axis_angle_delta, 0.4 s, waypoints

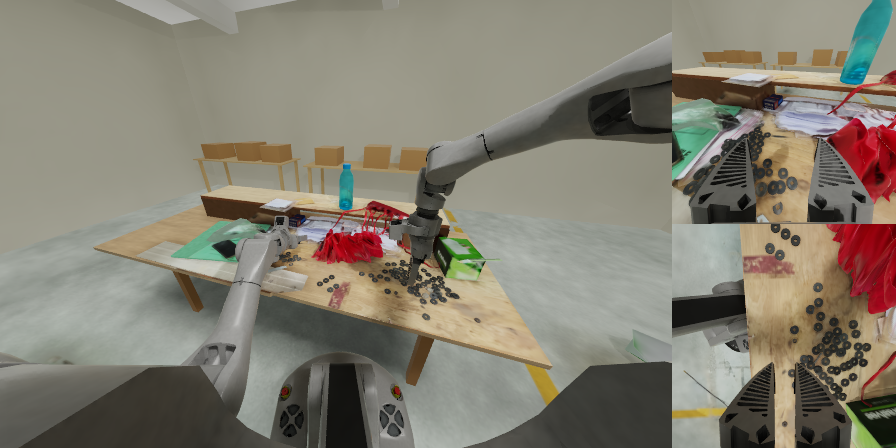R 249 -236 122, 0 0 -100, 94 -34 0, 35. L 515 223 123, 89 0 -45, 0 -100 0, 119. Base. Camera -238 23 585, 89 0 -46, 0 -100 0

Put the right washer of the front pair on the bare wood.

right position: 0.0 0.0 0.0; rotation: 0.24 -0.71 0.66 0.1; gripper: 3.5
left position: 0.0 0.0 0.0; rotation: 0.02 1.00 0.02 0.1
base: 2.0 0.0 0.7
